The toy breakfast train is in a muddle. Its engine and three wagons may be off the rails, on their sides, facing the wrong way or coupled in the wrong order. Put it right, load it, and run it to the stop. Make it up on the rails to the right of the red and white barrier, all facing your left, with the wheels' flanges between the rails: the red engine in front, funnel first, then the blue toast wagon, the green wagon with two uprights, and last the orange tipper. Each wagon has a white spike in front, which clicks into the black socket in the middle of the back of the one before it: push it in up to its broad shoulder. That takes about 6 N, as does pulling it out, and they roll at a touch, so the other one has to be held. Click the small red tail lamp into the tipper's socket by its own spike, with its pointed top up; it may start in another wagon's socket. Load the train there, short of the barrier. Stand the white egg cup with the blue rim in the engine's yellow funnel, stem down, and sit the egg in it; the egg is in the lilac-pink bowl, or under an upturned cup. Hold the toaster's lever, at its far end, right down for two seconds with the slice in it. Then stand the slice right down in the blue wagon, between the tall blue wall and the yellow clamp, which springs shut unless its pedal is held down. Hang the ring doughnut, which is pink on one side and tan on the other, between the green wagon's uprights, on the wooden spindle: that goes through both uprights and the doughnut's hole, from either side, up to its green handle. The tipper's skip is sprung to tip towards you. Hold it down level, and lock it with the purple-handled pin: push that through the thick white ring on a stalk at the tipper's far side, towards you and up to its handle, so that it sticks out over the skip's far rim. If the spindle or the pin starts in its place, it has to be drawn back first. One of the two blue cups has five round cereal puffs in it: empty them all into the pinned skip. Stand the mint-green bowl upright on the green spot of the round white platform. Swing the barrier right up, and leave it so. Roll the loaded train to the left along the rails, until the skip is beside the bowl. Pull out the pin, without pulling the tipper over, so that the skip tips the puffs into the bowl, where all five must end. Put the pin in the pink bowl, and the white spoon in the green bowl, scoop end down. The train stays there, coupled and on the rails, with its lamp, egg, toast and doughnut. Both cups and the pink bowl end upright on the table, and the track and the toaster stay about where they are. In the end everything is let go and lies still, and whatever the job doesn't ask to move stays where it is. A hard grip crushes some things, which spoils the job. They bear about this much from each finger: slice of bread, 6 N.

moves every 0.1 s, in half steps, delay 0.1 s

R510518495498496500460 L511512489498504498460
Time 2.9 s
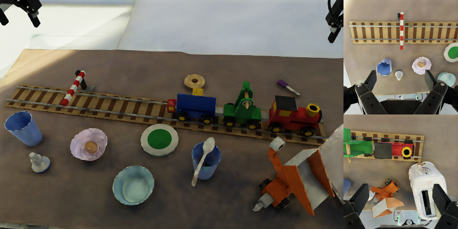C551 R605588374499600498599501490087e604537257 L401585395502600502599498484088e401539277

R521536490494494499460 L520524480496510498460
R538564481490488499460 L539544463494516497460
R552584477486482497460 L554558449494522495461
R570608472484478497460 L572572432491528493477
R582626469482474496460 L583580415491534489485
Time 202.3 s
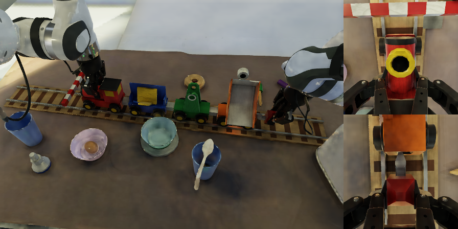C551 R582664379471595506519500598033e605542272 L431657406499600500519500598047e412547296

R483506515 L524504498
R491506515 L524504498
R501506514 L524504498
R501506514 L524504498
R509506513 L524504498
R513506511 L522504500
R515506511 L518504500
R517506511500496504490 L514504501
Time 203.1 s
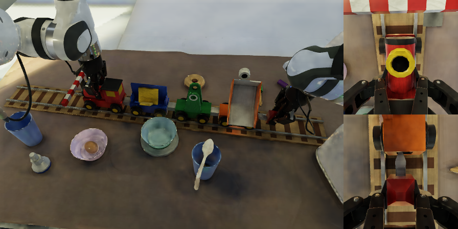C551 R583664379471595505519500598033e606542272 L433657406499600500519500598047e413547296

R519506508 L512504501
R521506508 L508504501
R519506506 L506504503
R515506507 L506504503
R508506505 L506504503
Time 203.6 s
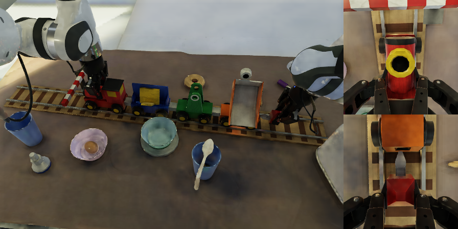C551 R586664379471595506518500598033e606542272 L434657406499600500519500598047e413547296

R505506506 L506504503
R505506506 L506504503
R505506506 L506504503
R505506506 L506504503
R505506508 L506504503
R503506508 L506504503
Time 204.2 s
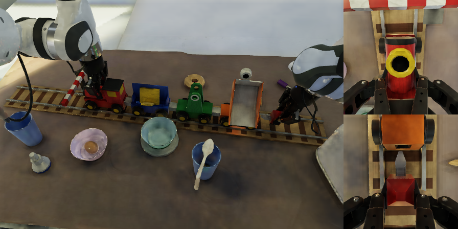C551 R586664379470595505518500598033e607542272 L434657406499600500519500598047e413547296

R501506508 L506504503
R499504506 L506504503
R498502504 L506504503
R498502504 L506504503
R498502504 L506504503
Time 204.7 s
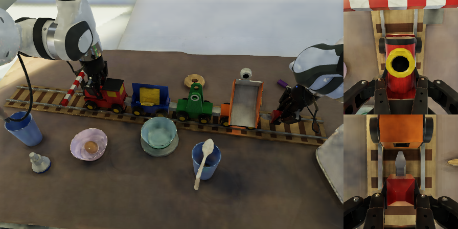C551 R587665379469595505517500598033e607543273 L434657406499600500519500598047e413547296

L506504503
L506504503
L506504503
R496502504 L506504503
R494502505 L506504503
R492502505 L506504503
R490502505 L506504503
R488502503 L506504503
R484500503 L506504503
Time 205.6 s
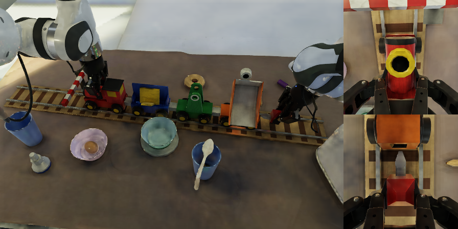C551 R586665380469595505517500599033e607543274 L434657406499600500519500598047e413547296

R482500504 L506504503
R482500504 L506504503
R482500502 L506504503
R482500502 L506504503
R480500502 L506504503
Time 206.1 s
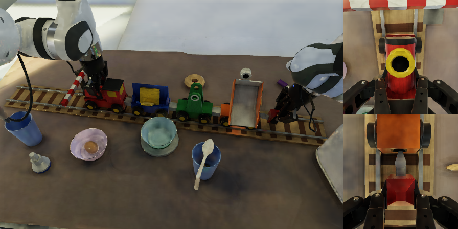C551 R585665381469595505516500599033e607543275 L434657406499600500519500598047e413547296

R480500504 L506504503
R480500504 L506504503
R478500506 L506504503
R476500506 L506504503
R470500507 L506504503
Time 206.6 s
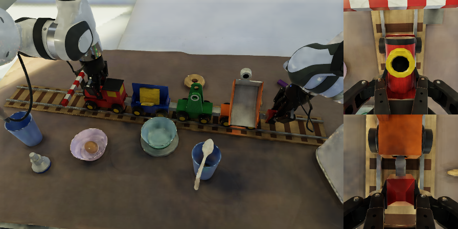C551 R583665381468595504515501599033e606544275 L434657406499600500519500598047e413547296

R467498509 L506504503
R463496509 L506504503
R463496511 L506504503
R465494513 L506504503
R465494513 L506504503
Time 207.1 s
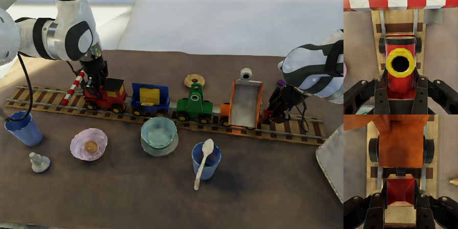C551 R579666381468595503515502599033e606544276 L434657406499600500519500598047e413547296

R465496513 L506504503
R465496513 L506504503
R459496514 L508504501
R453496516 L508504501
R447496517 L508504501
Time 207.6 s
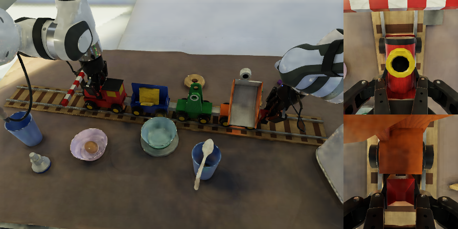C551 R576666381468595503516502599033e605544276 L433657406499600500519500598047e413547296

R451496516 L512504501
R455496514 L516504501
R471496511 L520504500
R485498509 L522504498
R485498507 L522504498
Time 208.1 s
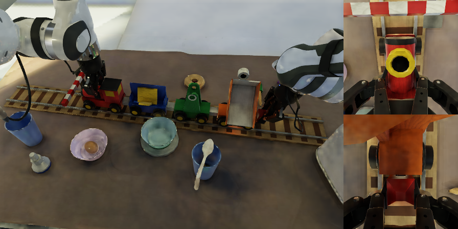C551 R575665381467595503516502599033e605544276 L432657406499600500519500598047e412547296

R493498507 L522504498
R500498504 L522504498
R506498503 L522504498
R506498503 L522504500
R510498501 L520504500
R514498499 L518504500
R516498497 L516504501
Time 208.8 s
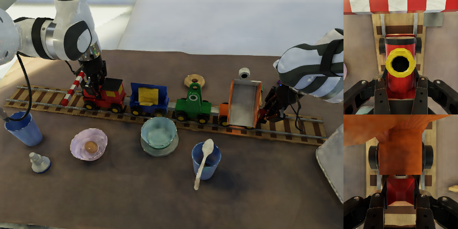C551 R576665382467594504517502599033e605544276 L433657406499600500519500598047e413547296

R518498496 L512504501
R516498497 L512504501
R516498497 L510504501
R514498497 L508504501
R512498497 L508504501
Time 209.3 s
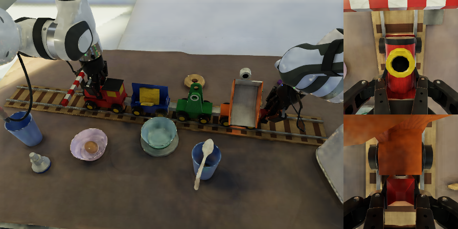C551 R577665382467594504516502599033e605544276 L433657406499600500519500598047e413547296

R512498497 L508504501
R512498497 L508504501
R512498497 L508504501
R512498497 L508504501
R512498497502502496519 L508504501500500500540
R512498497502502496519 L508504501500500500540
R512498497502500496519 L508504501500500500540
R512498497502500496513 L506504501500500500533
